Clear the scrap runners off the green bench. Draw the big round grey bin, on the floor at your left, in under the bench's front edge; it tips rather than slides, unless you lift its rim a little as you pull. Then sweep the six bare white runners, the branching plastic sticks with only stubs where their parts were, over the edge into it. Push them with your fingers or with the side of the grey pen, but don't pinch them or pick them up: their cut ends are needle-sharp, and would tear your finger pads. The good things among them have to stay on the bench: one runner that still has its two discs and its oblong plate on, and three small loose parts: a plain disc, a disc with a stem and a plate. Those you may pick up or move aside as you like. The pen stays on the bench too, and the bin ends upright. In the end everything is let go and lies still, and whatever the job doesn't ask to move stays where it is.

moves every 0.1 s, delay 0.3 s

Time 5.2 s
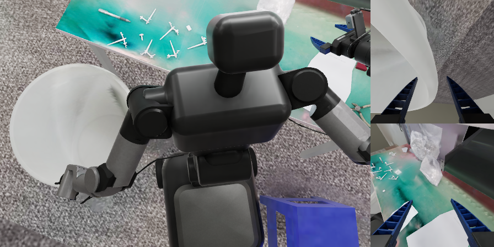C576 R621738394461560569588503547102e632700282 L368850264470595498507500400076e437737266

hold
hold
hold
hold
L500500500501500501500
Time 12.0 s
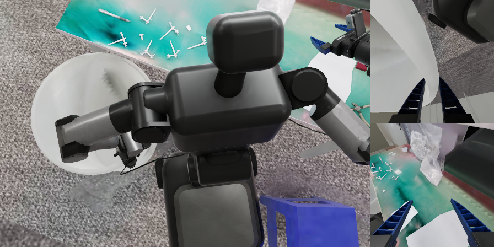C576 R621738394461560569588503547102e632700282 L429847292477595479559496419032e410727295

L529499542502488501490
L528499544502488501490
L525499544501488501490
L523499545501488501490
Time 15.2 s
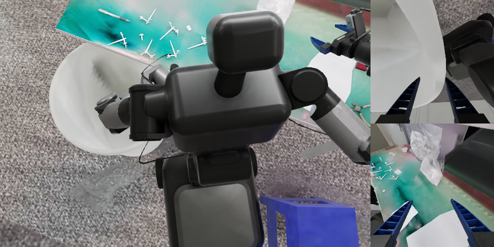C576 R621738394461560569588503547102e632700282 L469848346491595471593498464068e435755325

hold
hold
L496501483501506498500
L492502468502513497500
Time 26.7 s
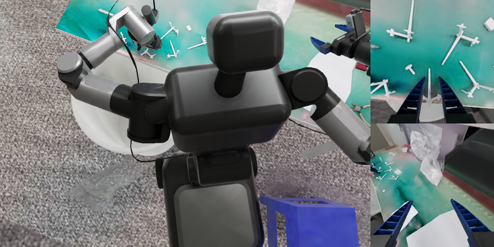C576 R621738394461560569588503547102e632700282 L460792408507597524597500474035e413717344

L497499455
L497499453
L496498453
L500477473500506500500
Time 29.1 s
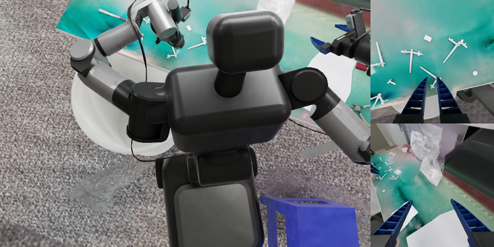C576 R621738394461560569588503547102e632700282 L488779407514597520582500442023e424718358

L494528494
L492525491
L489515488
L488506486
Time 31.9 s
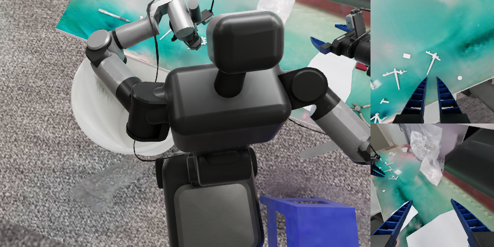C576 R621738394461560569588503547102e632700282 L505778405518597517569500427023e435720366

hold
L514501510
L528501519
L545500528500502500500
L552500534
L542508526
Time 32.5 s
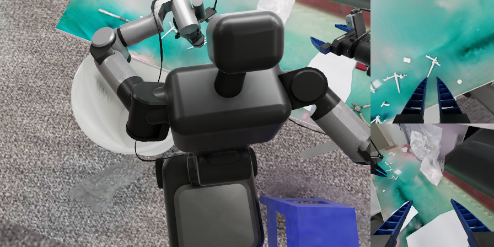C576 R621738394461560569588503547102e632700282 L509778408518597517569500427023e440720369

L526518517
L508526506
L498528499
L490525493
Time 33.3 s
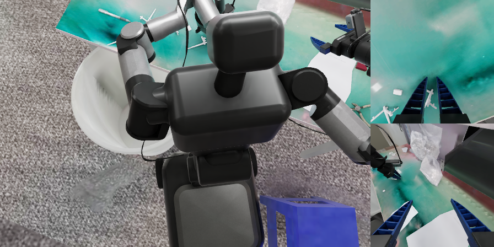C576 R621738394461560569588503547102e632700282 L526791419518597517567500426023e458723374

L471501482
L467501480
L468500480
L468500480
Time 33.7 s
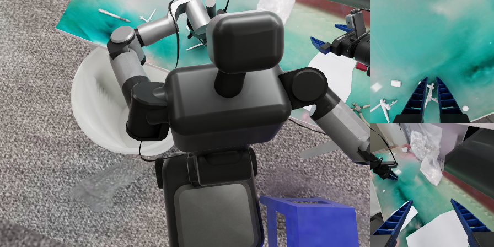C576 R621738394461560569588503547102e632700282 L518792413518597517567500426023e449725371

L469500480
L469499479
L467499478
L462500476
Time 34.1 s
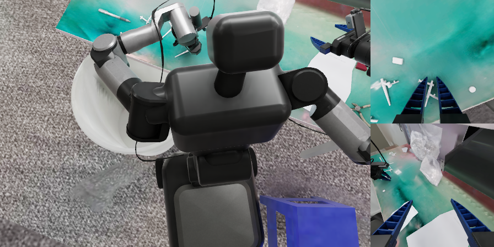C576 R621738394461560569588503547102e632700282 L504792406517597517567501426023e435725364

L458500474
L457500472e466489459
L456500472e468485456
L457501472
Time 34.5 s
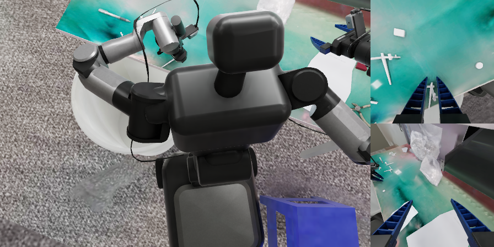C576 R621738394461560569588503547102e632700282 L489792397518597517567500426023e421721353

L456501472
L460495473
L463489476500498501500
L483471494500493501500
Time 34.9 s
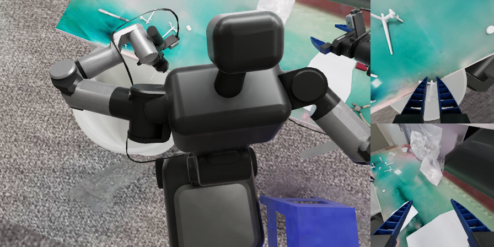C576 R621738394461560569588503547102e632700282 L471792386518597517567500426023e408713336

L501457509500490500500
L520467540502490499500
L527487558502489500500
L534496564502490499500
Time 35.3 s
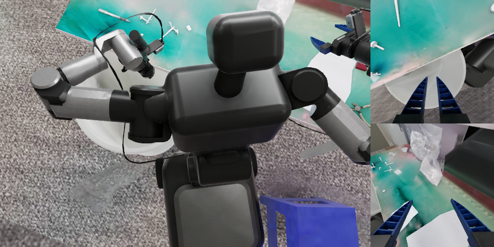C576 R621738394461560569588503547102e632700282 L460785379516597516572499431023e404702327

L533498562501490499500
L527498550500491500500
L521498538500494500500e529513532
L511499520e516508515
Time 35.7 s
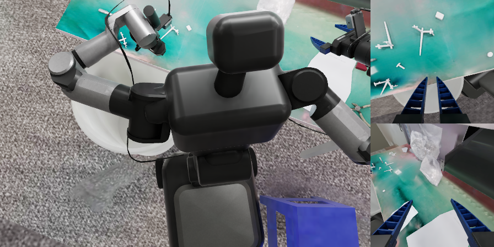C576 R621738394461560569588503547102e632700282 L470779401513597520583500444023e412711344

L504499506
hold
hold
hold
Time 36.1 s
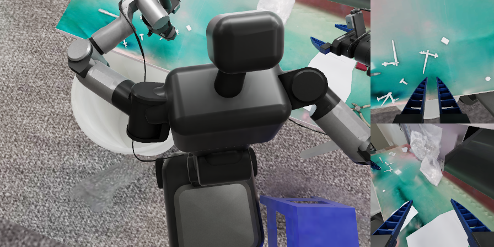C576 R621738394461560569588503547102e632700282 L477779414512597521586500450023e422716357

L507499516500498500500
L515499531500497500500
L525498547501496499500
L528499557500495500500
L526504551500496500500
L522508540501497500500
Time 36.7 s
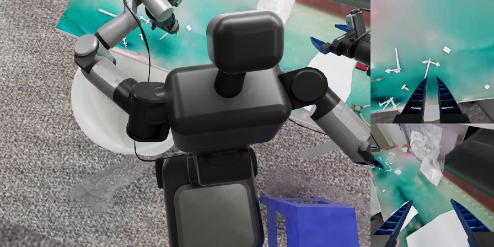C576 R621738394461560569588503547102e632700282 L481778423511597521588500453023e428716362

L510519519
L503526504
L496529493
L496526489
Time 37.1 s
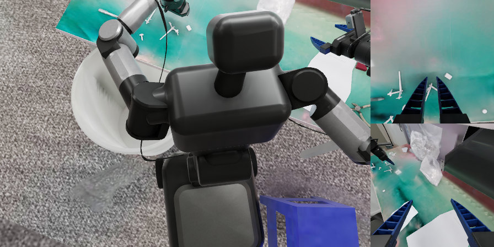C576 R621738394461560569588503547102e632700282 L490781441511597523591500457023e445716373

L495515486
L493507483
L489502478
L487502473e477510482
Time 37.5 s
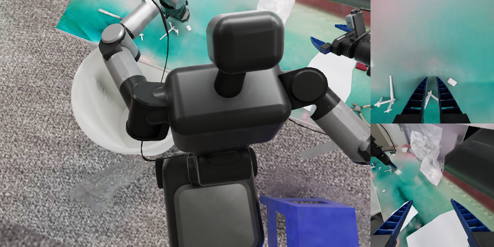C576 R621738394461560569588503547102e632700282 L490790439510597523591500458023e444721371

L485501469e475511479
L486501467
L484501466
L484501466
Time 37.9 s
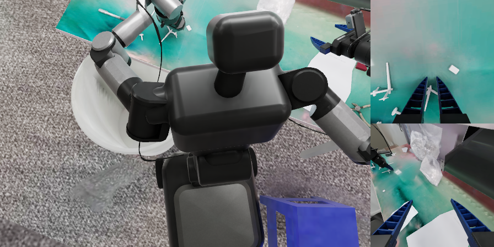C576 R621738394461560569588503547102e632700282 L485791430510597523591501458023e436723365

L483501465
L483501463
L481501459
L479501455
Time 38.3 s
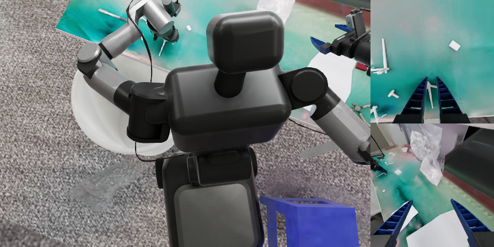C576 R621738394461560569588503547102e632700282 L478792416510597523591501458023e425724355

L478501453
L478501453
L479502453
L478503453e481478455
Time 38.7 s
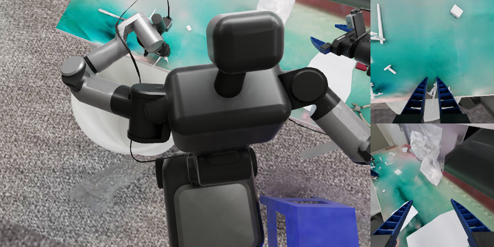C576 R621738394461560569588503547102e632700282 L469792399510597523591501458023e414721342

L484486465499496500500e486474468
L490468478499492500500
L493464512501488500500
L492470537501485500500
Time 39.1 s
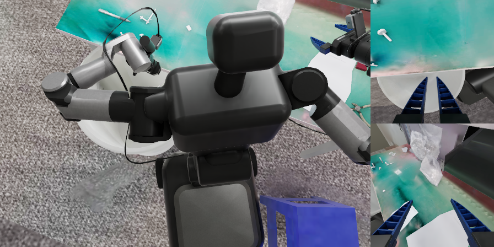C576 R621738394461560569588503547102e632700282 L461791381510597523591500459023e405713327

L493482559503485499500
L492493568502485499500
L492499569501485499500
L492499569501485500500
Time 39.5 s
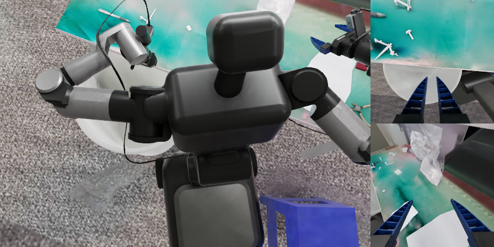C576 R621738394461560569588503547102e632700282 L457779388505597524597500477023e405708330

L492499567501485500500
L492499566501485500500
L494499553501488500500
L496499540501492499500
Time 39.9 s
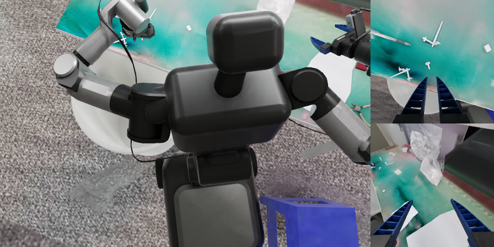C576 R621738394461560569588503547102e632700282 L452778416500596526600500499023e414716347

L498499520500496499500
L500499506
hold
hold
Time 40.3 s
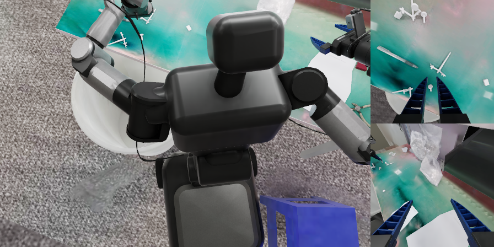C576 R621738394461560569588503547102e632700282 L450778436497596527599499514023e424717359

hold
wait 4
L498501517500500501511
L496501535500500501511
L496504545501500500507
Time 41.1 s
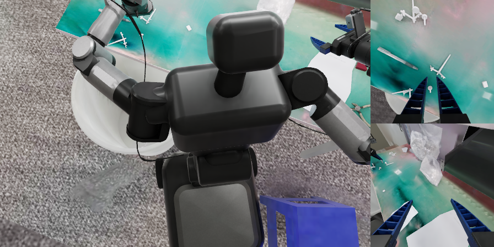C576 R621738394461560569588503547102e632700282 L450778437497596527599499515023e426716361

L495508546
L498519526
L503525507
L504529494
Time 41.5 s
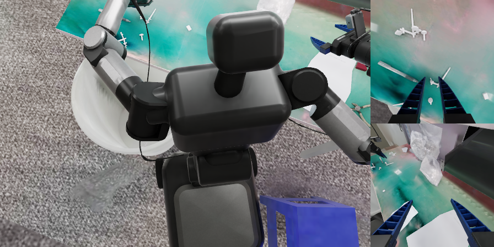C576 R621738394461560569588503547102e632700282 L448780451496596527599500514033e435715368

L505527490
L508515487
L510506485
L512501483500502501500
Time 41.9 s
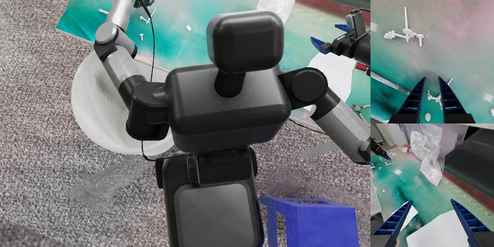C576 R621738394461560569588503547102e632700282 L450789454496596527599500515033e442717371

L513502480499504501500
L514501479499504500500
L514501478499503500500
L515501478499504500500e492511489
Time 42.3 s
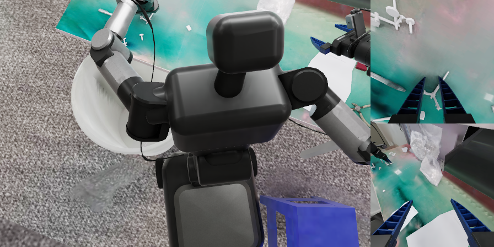C576 R621738394461560569588503547102e632700282 L455792447496596527599500513033e438721368

L515501478499504500500e494511490
L516501479499503499500
L514500479499504500500
L511500475499503500500
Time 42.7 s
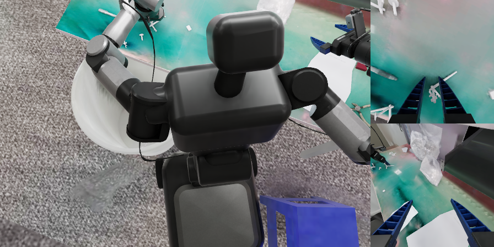C576 R621738394461560569588503547102e632700282 L461792438497597525600501507033e433724364

L510501471499503500500
L506501460498504500500
L503501450498504500500
L500501446498503500500
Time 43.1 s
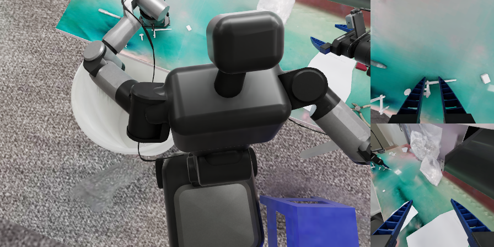C576 R621738394461560569588503547102e632700282 L466792429499597524600500503033e430726359

L501501447498503500500
L501500448498504500500
L501500447497504500500
L501501447498503500500
